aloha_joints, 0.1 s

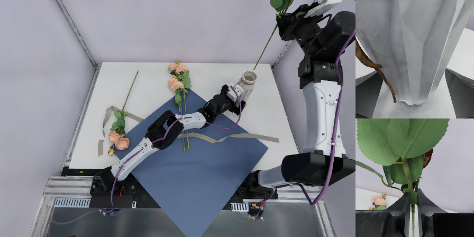R joints -10 85 99 -4 -25 5, 457 -302 502, 95 28 16, 29 -96 -1, 9. L joints -54 158 119 38 0 0, 442 -285 74, 60 -80 -1, -80 -60 0, 92. Camera -114 15 842, 49 2 -87, 3 -100 -1
[-0.941, 2.750, 2.082, 0.666, -0.004, -0.001, 0.99, -0.172, 1.489, 1.735, -0.068, -0.442, 0.090, 0.09]

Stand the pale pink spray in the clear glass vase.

[-0.940, 2.751, 2.082, 0.641, -0.011, -0.006, 0.98, -0.172, 1.489, 1.735, -0.068, -0.442, 0.090, 0.00]
